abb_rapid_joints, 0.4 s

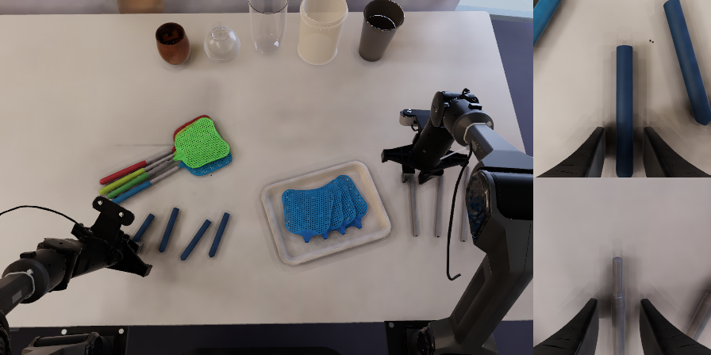R joints -2 119 -74 1 60 -1, 342 -324 14, -15 1 -99, -8 -100 0, 28. L joints 4 81 -13 -68 16 98, 204 257 13, 34 -21 -92, -51 -86 1, 28. Camera 2 -7 858, 38 -1 -93, -1 -100 0
T_ROB_R: MoveAbsJ [-2.1,119.1,-74.5,1.2,59.9,-0.9], vmax, fine, tool0;
T_ROB_R: g_MoveTo 28.0;
T_ROB_L: MoveAbsJ [3.5,81.1,-13.0,-67.7,16.4,98.0], vmax, fine, tool0;
T_ROB_L: g_MoveTo 28.2;

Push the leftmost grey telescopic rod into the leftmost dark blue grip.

T_ROB_R: MoveAbsJ [-2.2,118.9,-73.4,1.3,58.2,-0.9], vmax, fine, tool0;
T_ROB_R: g_MoveTo 0.0;
T_ROB_L: MoveAbsJ [3.7,80.7,-12.2,-69.0,16.2,99.1], vmax, fine, tool0;
T_ROB_L: g_MoveTo 0.0;
